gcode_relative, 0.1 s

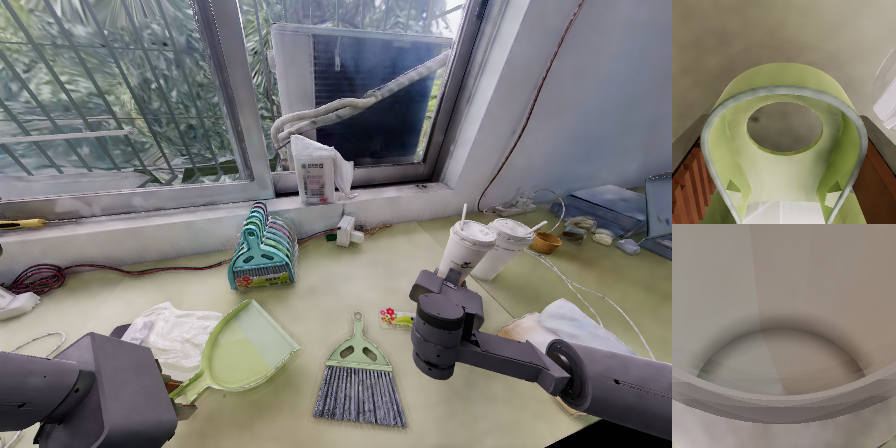R 689 -317 33, 75 -58 -32, -61 -80 0, 61. L 436 239 64, 16 -15 -98, 64 77 -1, 37. Base. Camera 358 2 458, 81 -1 -59, -1 -100 1

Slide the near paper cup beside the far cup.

T1 G91 G1 X6.7 Y-4.3 Z-2.7 A-0.1 B0.0 C-0.2 S58.7
T2 G91 G1 X0.0 Y0.0 Z0.0 A0.0 B0.0 C0.0 S0.0
